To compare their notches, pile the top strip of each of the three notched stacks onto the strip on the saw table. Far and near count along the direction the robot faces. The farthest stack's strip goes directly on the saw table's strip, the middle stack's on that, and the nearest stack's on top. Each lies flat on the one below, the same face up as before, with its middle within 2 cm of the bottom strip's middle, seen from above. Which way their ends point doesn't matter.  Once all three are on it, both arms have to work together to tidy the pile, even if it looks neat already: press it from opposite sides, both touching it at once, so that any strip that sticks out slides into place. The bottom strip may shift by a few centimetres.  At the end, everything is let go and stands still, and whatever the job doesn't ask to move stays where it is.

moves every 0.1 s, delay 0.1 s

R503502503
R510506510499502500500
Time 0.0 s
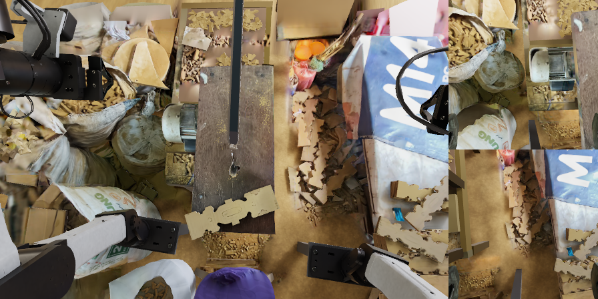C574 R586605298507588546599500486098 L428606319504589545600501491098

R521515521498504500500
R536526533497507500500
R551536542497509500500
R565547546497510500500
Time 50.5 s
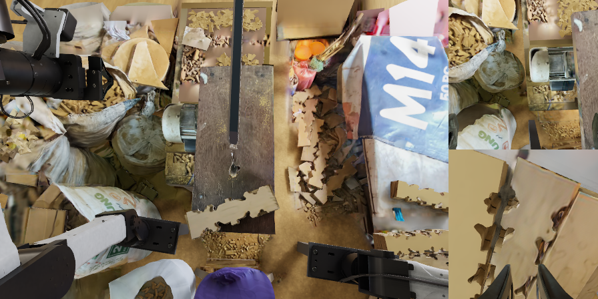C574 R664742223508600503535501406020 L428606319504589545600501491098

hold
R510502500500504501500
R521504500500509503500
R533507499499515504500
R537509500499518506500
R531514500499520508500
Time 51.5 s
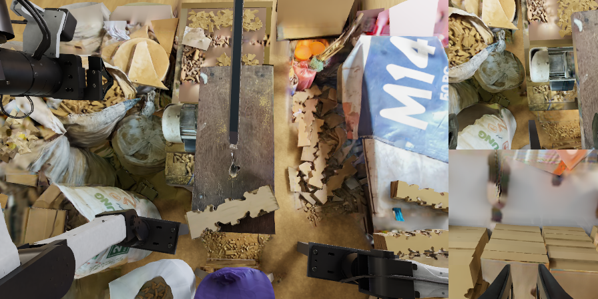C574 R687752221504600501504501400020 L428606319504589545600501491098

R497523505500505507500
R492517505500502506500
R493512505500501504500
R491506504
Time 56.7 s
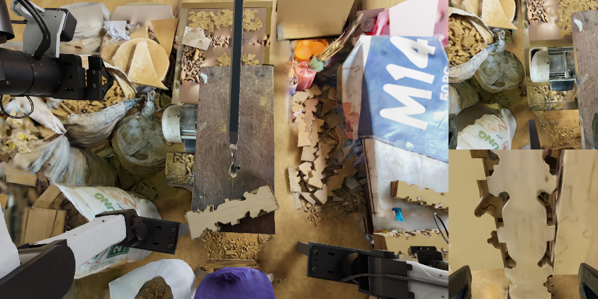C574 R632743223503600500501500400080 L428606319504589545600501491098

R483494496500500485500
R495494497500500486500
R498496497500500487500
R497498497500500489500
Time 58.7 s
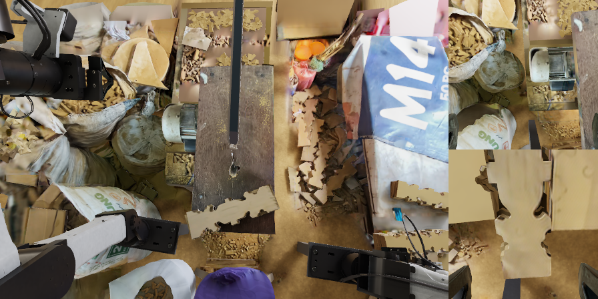C574 R617744222519598500500500400080 L428606319504589545600501491098

hold
hold
hold
hold
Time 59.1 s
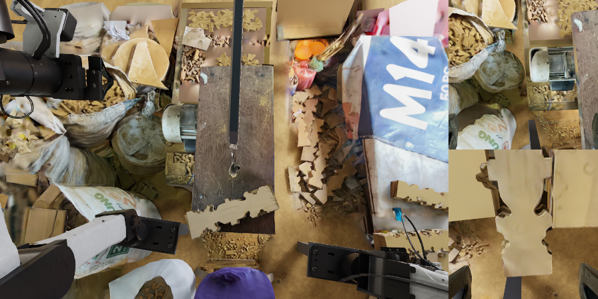C574 R617744222520598500500500400080 L428606319504589545600501491098

hold
R490510499500498506500
R483518499500496512500
R485517498500496511500
R486519498499497511500
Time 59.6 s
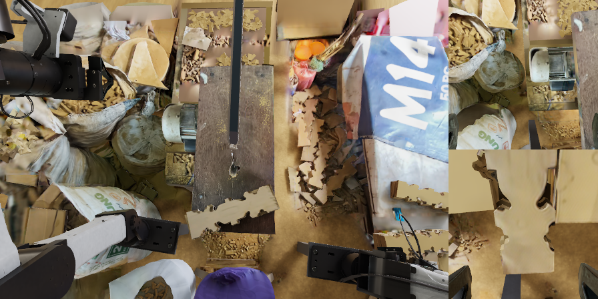C574 R615747222514599501502501400080 L428606319504589545600501491098

R487519498499498509500
R489521497499498508500
R491513497499498506500
R495510497498499504500
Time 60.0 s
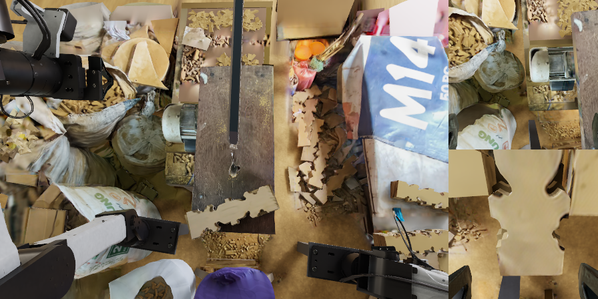C574 R612753223508600502504502400080 L428606319504589545600501491098

R499510496498499503500
R499512497
R499511497
R499507497
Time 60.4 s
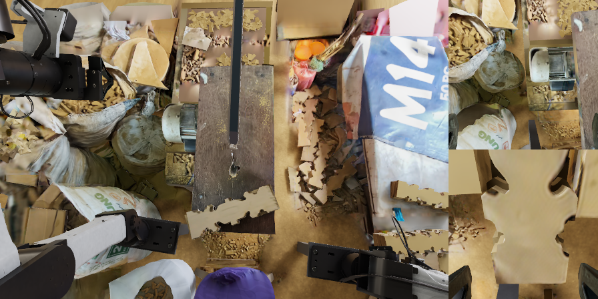C574 R611756223506600502505502400080 L428606319504589545600501491098

R500507497
R501508497
R500508497
R500506497
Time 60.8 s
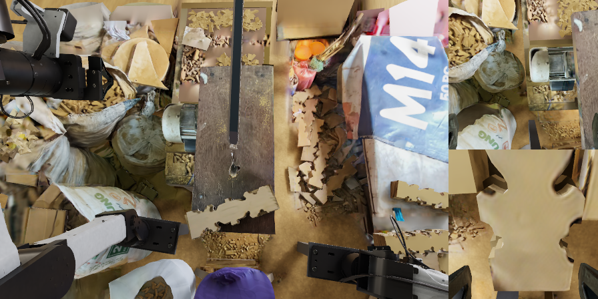C574 R610758223505600502505502400080 L428606319504589545600501491098

R502504497
R503502496
R503502496
R502502497
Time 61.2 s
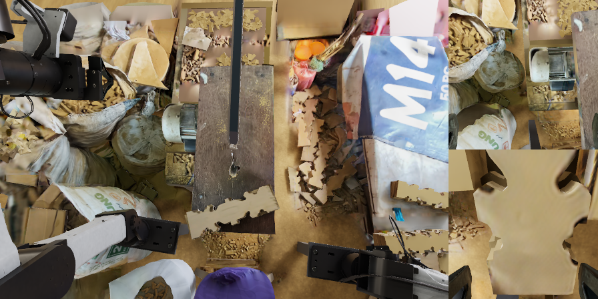C574 R610759223505600502505502400080 L428606319504589545600501491098

R502502497
R501501497
hold
hold
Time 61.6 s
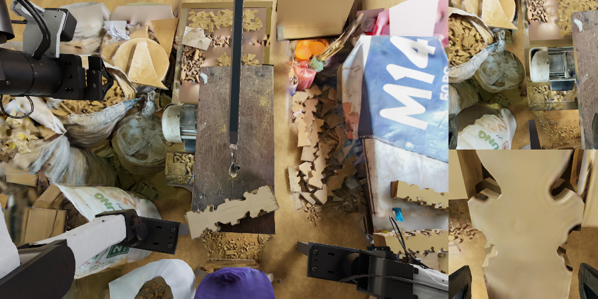C574 R611759222505600501505501400080 L428606319504589545600501491098

hold
hold
hold
hold
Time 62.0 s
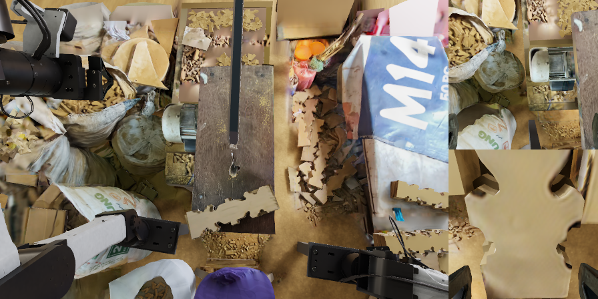C574 R611759222504600501505500400080 L428606319504589545600501491098

hold
hold
R501500500500500499460
R501500500500500499460
R501500500500500499469
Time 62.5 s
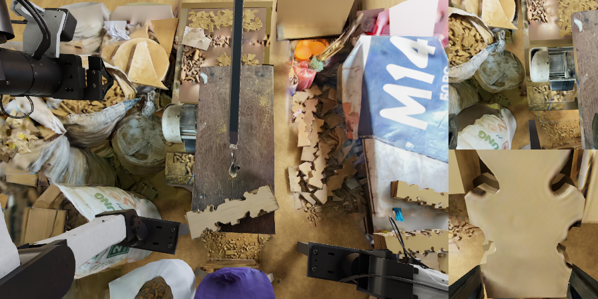C574 R611759222504600500505500400052 L428606319504589545600501491098

R501500500500500499479
R501500500500500499479
R501500500500500499479
R501494500
R501488500
R500476500
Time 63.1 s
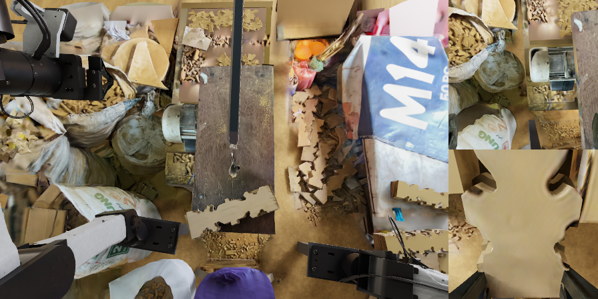C574 R610759222504600500505500400052 L428606319504589545600501491098

R504465499
R513452503500492498490
R517446507500484498490
R513450513500477499490
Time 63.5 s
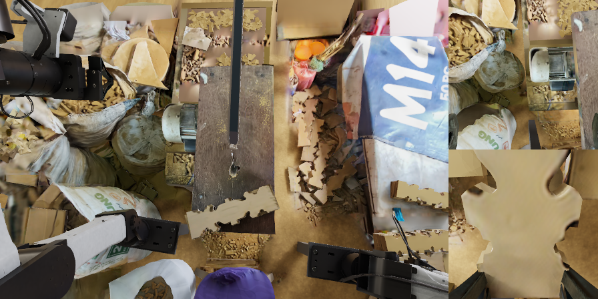C574 R611746222505600500510500400052 L428606319504589545600501491098

R506457518500473501490
R497466522501472503490
R493468523501472504490
R494469524501472503490
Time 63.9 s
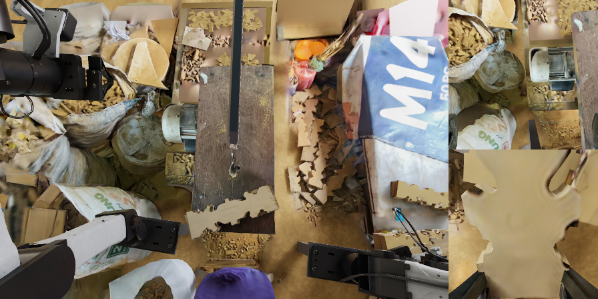C574 R614734228506600501537498407052 L428606319504589545600501491098

R496468525501472502490
R495469526501472502490
R493469527501473503490
R490470527501473503490
